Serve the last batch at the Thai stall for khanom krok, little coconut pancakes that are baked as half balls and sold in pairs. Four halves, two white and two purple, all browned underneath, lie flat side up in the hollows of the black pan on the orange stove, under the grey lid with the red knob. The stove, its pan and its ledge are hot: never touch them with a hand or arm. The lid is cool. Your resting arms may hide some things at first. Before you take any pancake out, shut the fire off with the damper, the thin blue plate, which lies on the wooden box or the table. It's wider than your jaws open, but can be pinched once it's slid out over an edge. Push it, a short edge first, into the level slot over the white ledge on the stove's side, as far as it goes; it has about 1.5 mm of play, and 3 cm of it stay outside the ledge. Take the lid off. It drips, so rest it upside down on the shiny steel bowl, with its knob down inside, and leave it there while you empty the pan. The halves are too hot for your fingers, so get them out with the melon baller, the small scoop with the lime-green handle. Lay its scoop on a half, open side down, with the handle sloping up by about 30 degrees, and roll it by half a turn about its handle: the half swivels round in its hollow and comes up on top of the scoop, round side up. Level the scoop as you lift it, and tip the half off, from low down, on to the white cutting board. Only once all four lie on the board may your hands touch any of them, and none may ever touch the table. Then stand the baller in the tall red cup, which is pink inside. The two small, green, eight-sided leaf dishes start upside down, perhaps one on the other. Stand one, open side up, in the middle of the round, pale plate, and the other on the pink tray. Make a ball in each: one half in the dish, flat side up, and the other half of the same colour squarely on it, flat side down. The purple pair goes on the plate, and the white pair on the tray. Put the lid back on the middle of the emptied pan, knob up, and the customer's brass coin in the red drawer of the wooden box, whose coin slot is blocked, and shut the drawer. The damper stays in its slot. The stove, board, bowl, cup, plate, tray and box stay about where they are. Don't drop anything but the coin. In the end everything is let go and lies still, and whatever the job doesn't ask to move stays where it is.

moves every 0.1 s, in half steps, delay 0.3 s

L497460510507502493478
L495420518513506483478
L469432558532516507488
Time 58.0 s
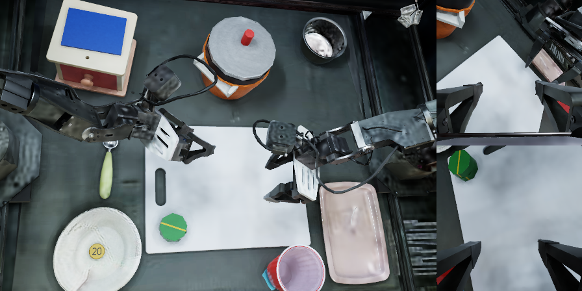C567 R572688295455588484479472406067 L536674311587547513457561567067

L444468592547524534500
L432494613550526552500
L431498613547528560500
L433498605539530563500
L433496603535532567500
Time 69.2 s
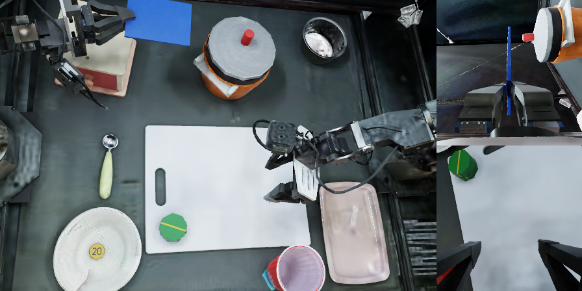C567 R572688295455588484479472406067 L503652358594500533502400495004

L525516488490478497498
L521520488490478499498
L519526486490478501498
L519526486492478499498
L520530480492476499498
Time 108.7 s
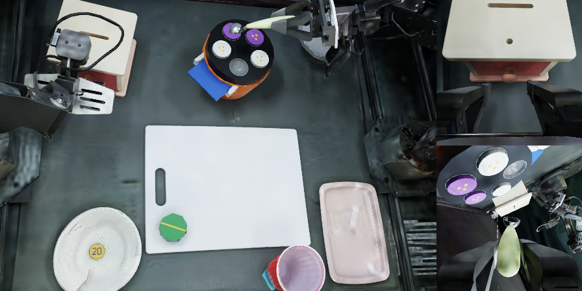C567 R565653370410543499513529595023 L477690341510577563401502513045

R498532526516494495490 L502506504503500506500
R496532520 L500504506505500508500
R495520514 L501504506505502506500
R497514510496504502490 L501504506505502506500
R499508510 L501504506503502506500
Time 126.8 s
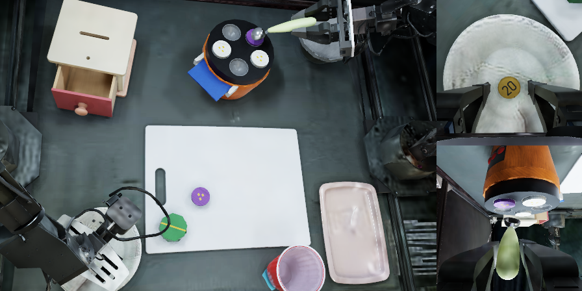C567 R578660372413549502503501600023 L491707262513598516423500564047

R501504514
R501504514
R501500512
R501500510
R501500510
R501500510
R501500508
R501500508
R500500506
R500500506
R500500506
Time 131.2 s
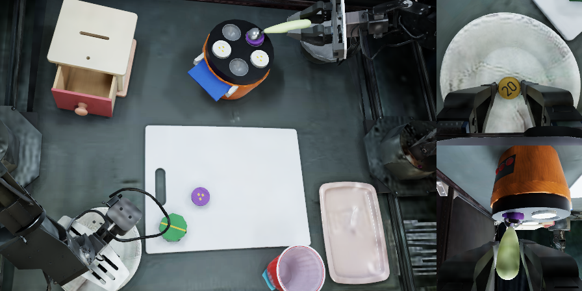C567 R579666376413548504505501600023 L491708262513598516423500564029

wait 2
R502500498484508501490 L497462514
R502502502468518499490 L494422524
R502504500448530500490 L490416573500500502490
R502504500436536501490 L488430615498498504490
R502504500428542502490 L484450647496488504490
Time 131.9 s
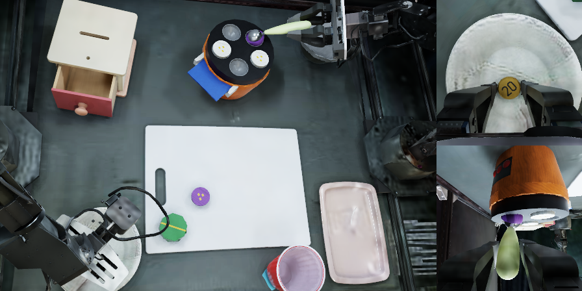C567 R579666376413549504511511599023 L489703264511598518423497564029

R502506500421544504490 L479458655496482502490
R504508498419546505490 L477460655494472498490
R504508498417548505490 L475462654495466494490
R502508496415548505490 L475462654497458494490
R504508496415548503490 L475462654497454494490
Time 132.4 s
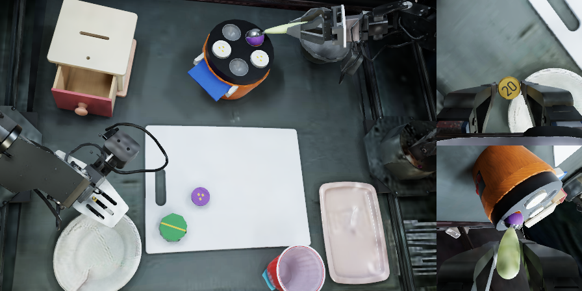C567 R580668376413550504539563567023 L485691292508599515418497557029

R502506496415548505490 L473462654498452498490
R502506494417548505490 L473460654500452500490
R502502494417548505490 L481470633500460500490
R503500492415548505490 L488484615500468500490
R503498492415548505490 L498512570500482500490
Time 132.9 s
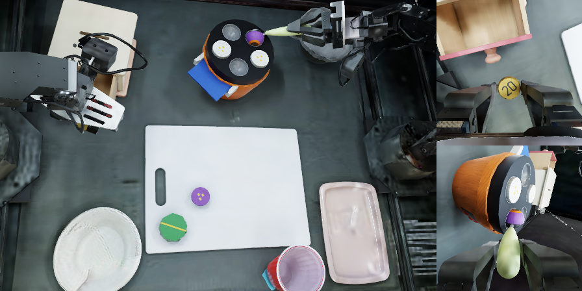C567 R581670376414550505550587495023 L479683326504599514404500527029

R501496490417548505490 L505530537502494498490
R499494488417548505490 L509522513
R499494488417548505490 L503512506
R499492488423544504490 L501504506
R499492490427540504490 L502502504
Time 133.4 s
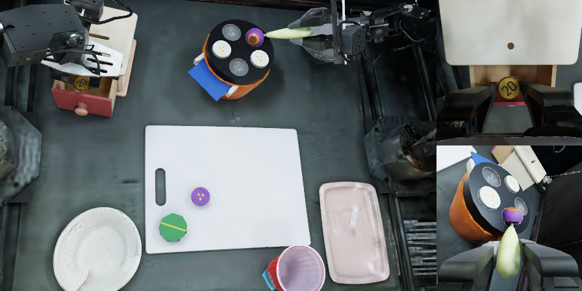C567 R582671375414550505530559425023 L477686340501599514401499512029

R497490492439534505490 L502502504
R497488494450528504490 L500500504
R497486494466520503490 L502500504
R496486496478514502490 L502500504
R498474498491506515490 L502500504
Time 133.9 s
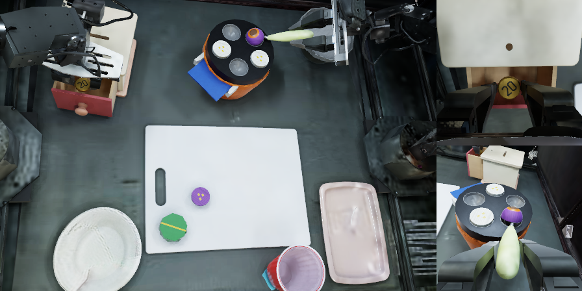C567 R582670373414551504501509400023 L477686340501599514401500512029

R500466498498502526490 L502500504
R502470500499502536490 L502500504
R504476500499502540490 L502500504
R504482502497502540490
R504488500495502536490
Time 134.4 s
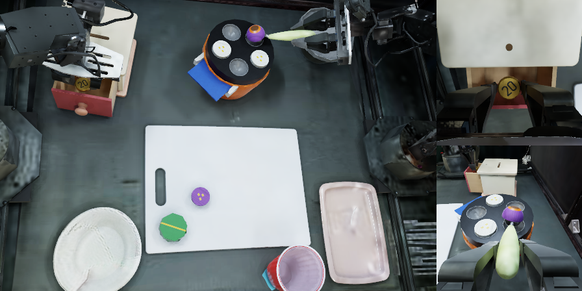C567 R582667372409540504496501400023 L478686340501599514401500513029

R502492502496502524490
R500494502497502512490
hold
hold
hold
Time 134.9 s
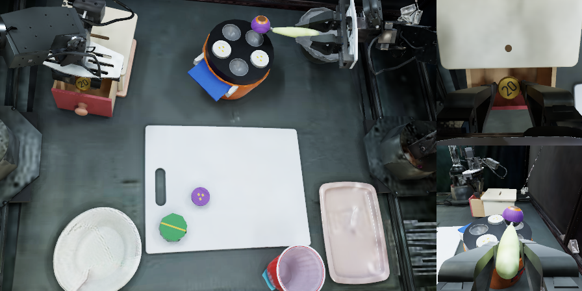C567 R583664372402520504496500400023 L478686340502599515401500513029

hold
R472494478498498498490 L500500500498498500514
R446486453498496496490 L498500500500498500514
R422482421500492494490 L500500500500498500510
R415482411502492496490
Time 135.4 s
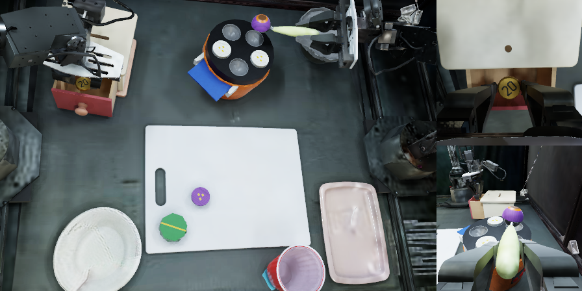C567 R582665373402520505494498400023 L478686340501599514401500513032

R421488407502494496490
R430494404502494496490
R440504401502494496490
R446512395500494496490
R459526394498496496490
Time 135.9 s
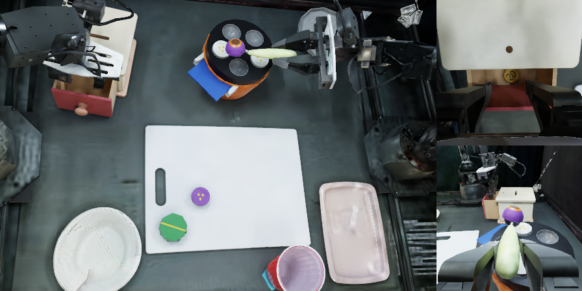C567 R566666353404527500500498400023 L477686340501599515401499513042

R467538393499496494490
R481550392497496494490 L499472486514500497500
R489558393495496494490 L496444472531500494500
R496562397497496494490 L496460448547504494500
R502566400496496496490 L493490433555506494500
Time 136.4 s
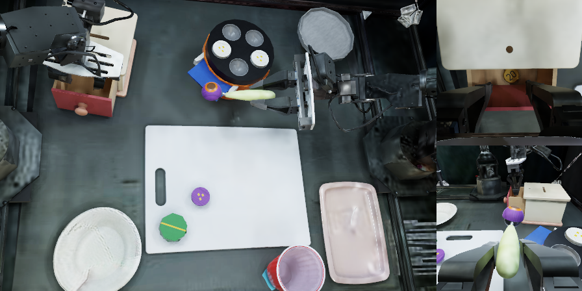C567 R557672331405530497503500400023 L477685341502599517401500510042

R504566424 L495536439556508497500
R504564446498496498490 L494570453556508497500
R502554474 L496582496544508500500
R499542486 L500580528530508502500
R501522490 L501550556516504503500
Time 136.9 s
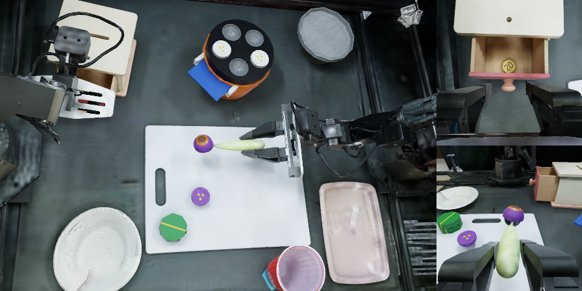C567 R557688312406534494506498400023 L477686328507584553400503508042

R501506488 L502522568508502505500
R499496488 L502506574506500504500
R501496488 L500502574506500504500
R501496488 L499502562
R501496488 L500500552
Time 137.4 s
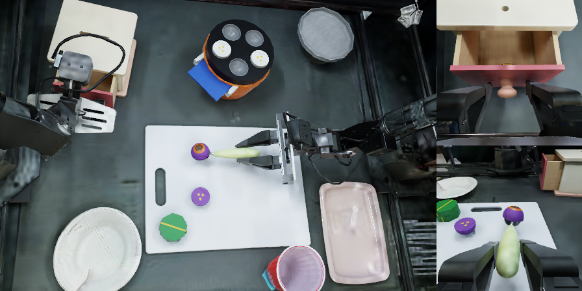C567 R557694312406535495505498400023 L478695338508577563401501512042

R501496488 L501500540
R501494488 L503498532
R501494488 L503498518
R501494488 L501498510
R501494488 L497474486
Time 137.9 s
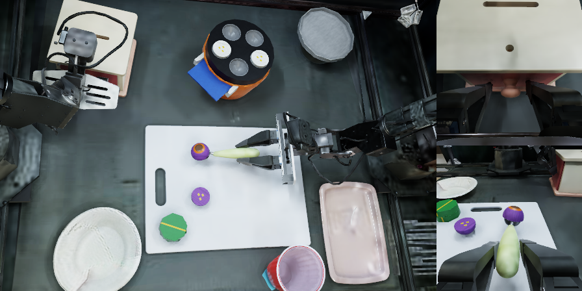C567 R557694312406535495505498400023 L478696348508577564401500511042

R501494488 L495450463
R501494492 L496442452
R499494494 L496446452
R498496496 L496466472
R498496496 L499482488
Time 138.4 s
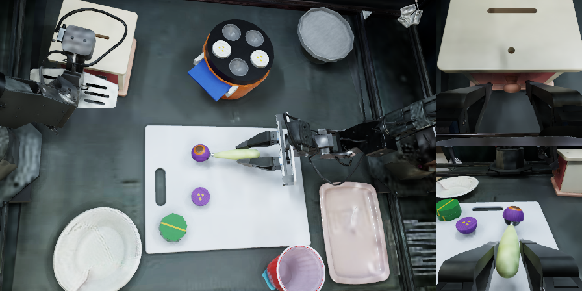C567 R558694311406535494506498400023 L478690343507576564401500511042

R498494498 L500494498
R498494498 L502496500
R498496498 L502496500
R498496498 L502496500
R498494498 L502496500
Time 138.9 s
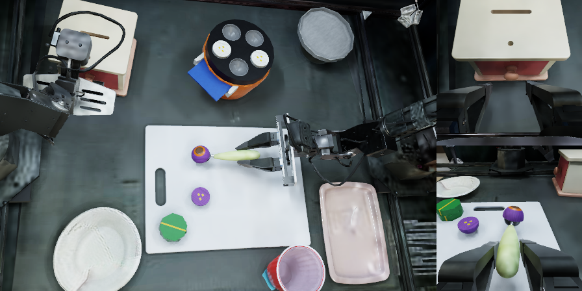C567 R558694311406535494506498400023 L477686340507576564401500511042

R498494498 L502496500
R498496498 L502496500
R498496498 L502496500
R498494498 L502496500
R498494498
R498496498
R498502498498500498490
R496506498499500492490
R496508498501500490490
R492504497501500492490
R490494501526488500490
R490488503554474506490
R490488505569468510490
R489488507571468510490
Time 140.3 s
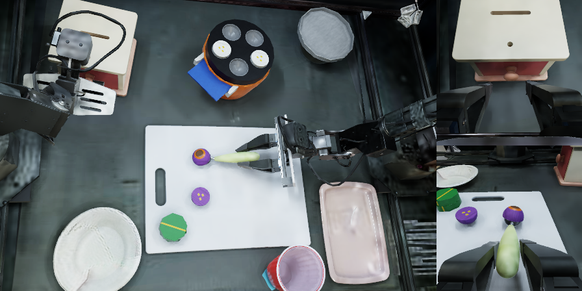C567 R559698311409542494508503400023 L477686340507576564401499512042

R489486509565472509490
R491488509560474507490
R491490507536486505490
R491492507514496503490
R493490511
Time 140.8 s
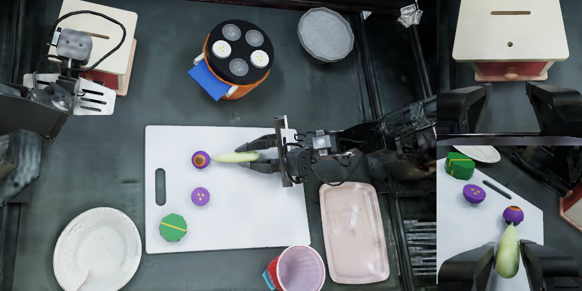C567 R558697311409541493531555422023 L477686340507576564401499512042

R495490518
R496492528
R497490532
R501492534
R503490532
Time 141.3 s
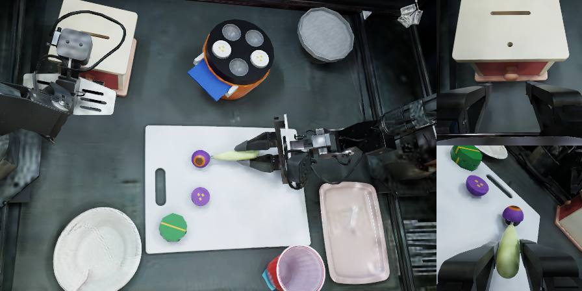C567 R558697314409541493533560427023 L477686340507576565401499512042

R502490530
R502490526
R496448520504498504490
R493406513507496507490
R472386524537478517490
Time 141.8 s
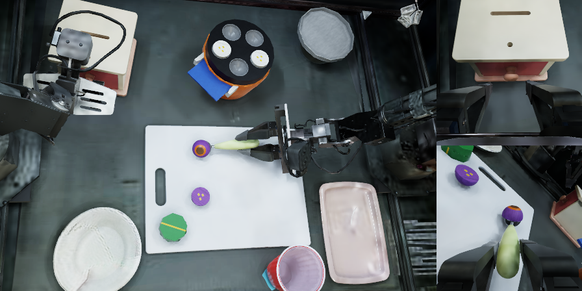C567 R559697320409541494532560427023 L477686340507576565401499512042

R453388534566462528490
R448396552584456533490
R453402556590456531490
R465410559592458530490
R473416560594460528490
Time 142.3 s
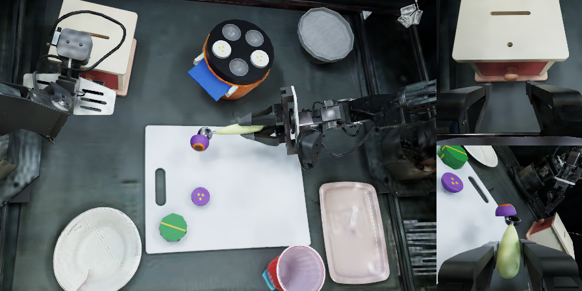C567 R554678324407533487536584460023 L477686340507576565401499512042

R484424567596464524490
R492430574599466520490
R501440580601468516490
R507446587601468512490
R518452596602470508490
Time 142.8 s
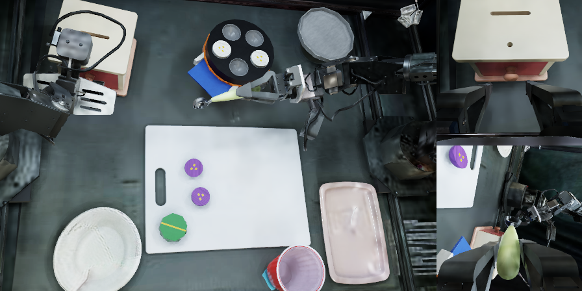C567 R550664336407530479520590539023 L477686340507576565401499512042

R526458600602470504490
R534462603598474500490
R538466603593478496490
R529482583571484496490
R521498566550490496490
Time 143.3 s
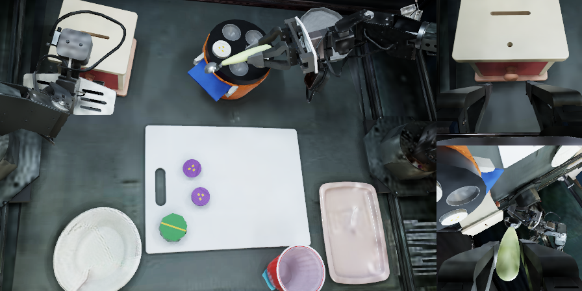C567 R555658354411542482499537593023 L477686340507576565401499512042

R509510539528496500490
R500518524514500501490
R497514518
R499508514
R499502512
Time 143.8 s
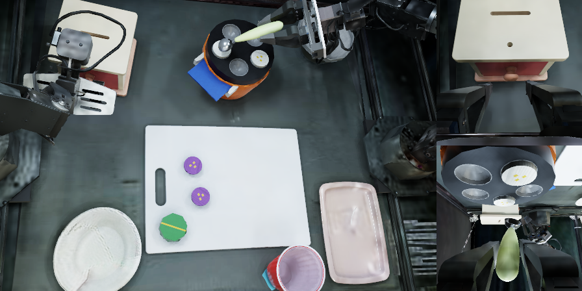C567 R560659365414550490489502599023 L477686340507576565401499512042

R499500512
R499498512
R499498512
R499498512
R499498512
R499498512
R499498512
R499498508
R500496506
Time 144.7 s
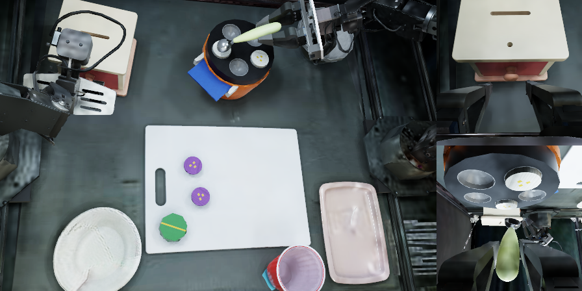C567 R560660365414550490490502599023 L477686340507576565401499512042

R498496502
R498496502
R498496502
R498496502
R498496502
R498496502
R498496502
R498496502
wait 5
R502508500
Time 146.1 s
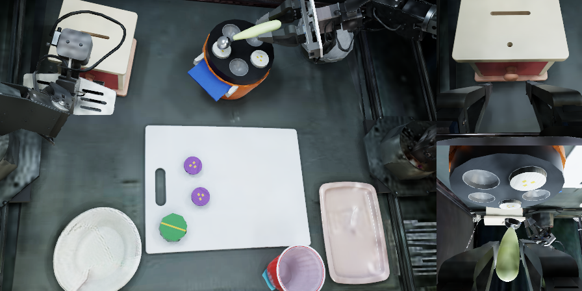C567 R559660366414550491491502600023 L477686340507576565401499512042

R502514502500500502490
R504520502
R508528503
R508530499
R506530497496502500490
R506530495
R506526495
